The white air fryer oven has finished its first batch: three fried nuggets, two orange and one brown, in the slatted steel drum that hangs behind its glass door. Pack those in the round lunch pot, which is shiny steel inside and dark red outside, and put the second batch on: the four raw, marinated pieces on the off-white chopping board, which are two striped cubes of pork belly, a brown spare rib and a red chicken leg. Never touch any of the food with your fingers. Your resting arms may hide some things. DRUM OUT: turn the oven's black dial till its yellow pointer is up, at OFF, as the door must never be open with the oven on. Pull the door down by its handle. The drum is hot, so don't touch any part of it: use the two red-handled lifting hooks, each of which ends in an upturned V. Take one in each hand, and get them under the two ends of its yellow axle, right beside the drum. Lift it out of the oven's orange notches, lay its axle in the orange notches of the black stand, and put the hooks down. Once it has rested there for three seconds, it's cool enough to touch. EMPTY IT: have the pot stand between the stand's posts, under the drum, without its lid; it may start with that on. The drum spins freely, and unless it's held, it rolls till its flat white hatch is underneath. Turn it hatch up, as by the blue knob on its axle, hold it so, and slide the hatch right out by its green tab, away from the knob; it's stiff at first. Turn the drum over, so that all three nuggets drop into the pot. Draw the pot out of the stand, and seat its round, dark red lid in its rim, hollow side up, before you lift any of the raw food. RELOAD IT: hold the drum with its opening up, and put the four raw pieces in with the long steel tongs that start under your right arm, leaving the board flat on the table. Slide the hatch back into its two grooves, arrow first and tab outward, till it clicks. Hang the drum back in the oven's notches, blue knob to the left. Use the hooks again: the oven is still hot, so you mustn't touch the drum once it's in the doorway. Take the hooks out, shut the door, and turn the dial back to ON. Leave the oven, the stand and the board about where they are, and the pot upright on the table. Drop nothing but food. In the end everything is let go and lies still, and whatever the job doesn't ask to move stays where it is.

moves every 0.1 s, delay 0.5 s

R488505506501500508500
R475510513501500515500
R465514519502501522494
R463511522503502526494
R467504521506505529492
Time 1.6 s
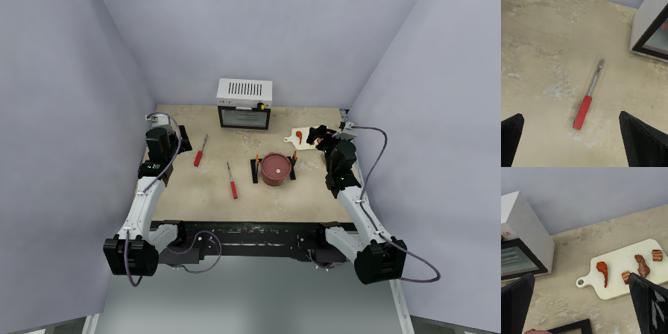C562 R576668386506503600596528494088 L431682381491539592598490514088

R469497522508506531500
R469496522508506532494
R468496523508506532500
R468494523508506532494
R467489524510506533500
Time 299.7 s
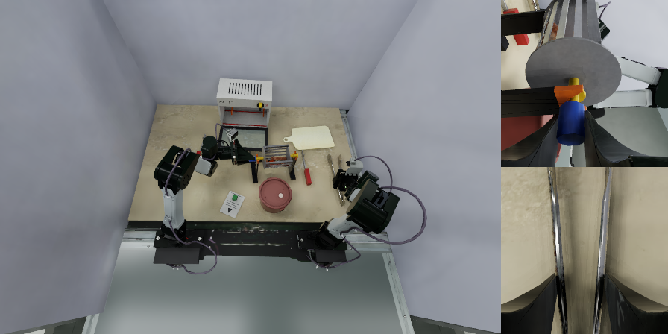C562 R616740366498555583600504499042 L511704371599500510502401486023

R497500506505495498500
R496499505505495498500
R496499503504495499500
R495499501502495499500
R495499501502495500500
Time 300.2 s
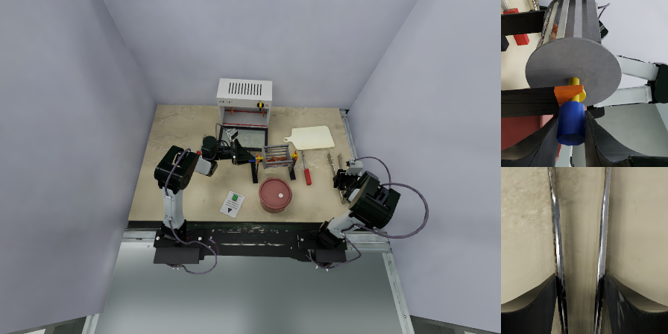C562 R617741368499551586600501501043 L511704371599500510502401486023

R495499501502495500500
R494499501502495500500
R494499501502496500500
R495499501502496500500
R495499501502496500500
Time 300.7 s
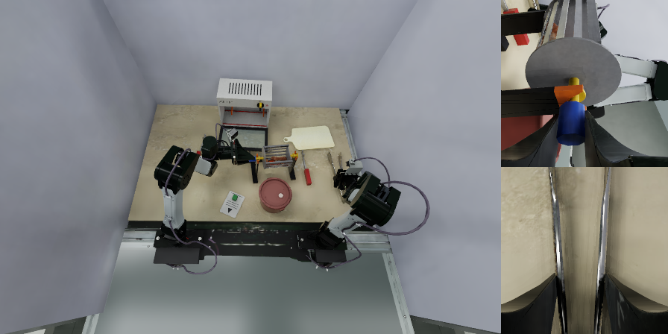C562 R617741369499549587600499502043 L511704371599500510502401486023

R495499501502496500500
R495499501502496500500
R495499501502496500500
R495499501502496500500
R495499501502496500500
R495499501501496500500
R495499501501496500500
R495499501501497500500
R496499501
R496499501
R497499501
R497499501
R497499501
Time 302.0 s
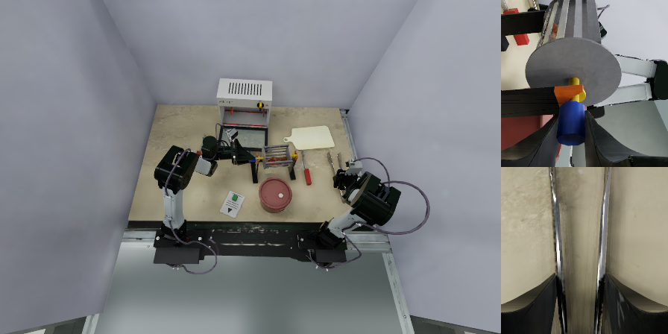C562 R617741369498548588600499503043 L511704371599500510502401486023

R497499501
R497499501
R497499501
R497499501
R497499501501498500540
R497499501500498500540
R498499501500499500532
R500500501500499500505
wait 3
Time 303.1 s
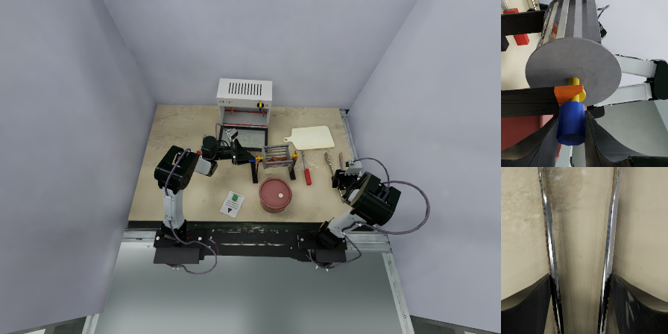C562 R616741370496548588600499504067 L511704371599500510502401486023

hold
R500484500
R500469500
R496455500
R495443503501498498500
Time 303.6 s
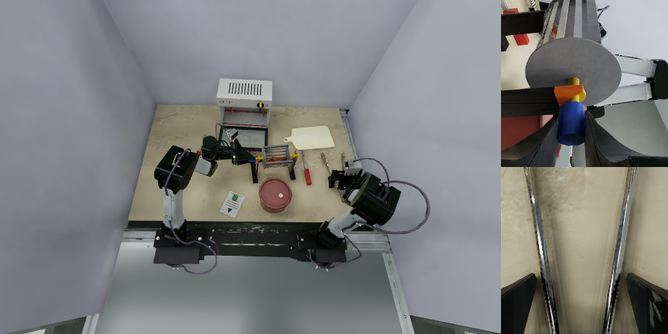C562 R616741370496547588600499506085 L511704371599500510502401486023

R482452500500495498500
R469467494497492499500
R458480488495490500500
R471488490496493499500
R472486490497493498500
